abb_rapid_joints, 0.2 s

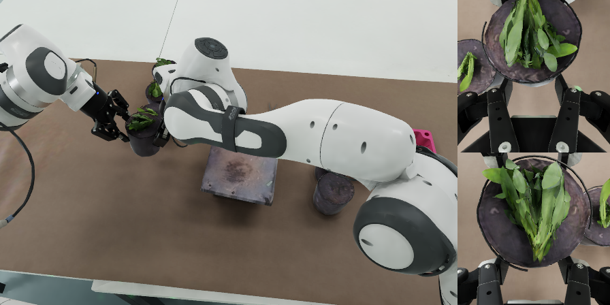R joints 30 41 26 -73 3 133 -42, 502 249 140, -1 47 -88, 100 -4 -3, 56. L joints -10 -4 9 -128 -33 117 113, 505 335 145, -1 -48 -88, -100 4 -1, 56. Camera -10 5 864, 54 6 -84, 9 -100 -1
T_ROB_R: MoveAbsJ [29.7,41.3,25.6,-72.8,2.8,132.6,-41.6], vmax, fine, tool0;
T_ROB_R: g_MoveTo 56.4;
T_ROB_L: MoveAbsJ [-10.1,-4.2,9.2,-127.8,-32.9,117.4,112.5], vmax, fine, tool0;
T_ROB_L: g_MoveTo 55.7;

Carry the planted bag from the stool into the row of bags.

T_ROB_R: MoveAbsJ [32.4,44.6,24.6,-72.8,1.2,139.4,-40.1], vmax, fine, tool0;
T_ROB_R: g_MoveTo 56.5;
T_ROB_L: MoveAbsJ [-11.0,-1.7,8.3,-130.3,-36.0,121.4,115.3], vmax, fine, tool0;
T_ROB_L: g_MoveTo 56.0;
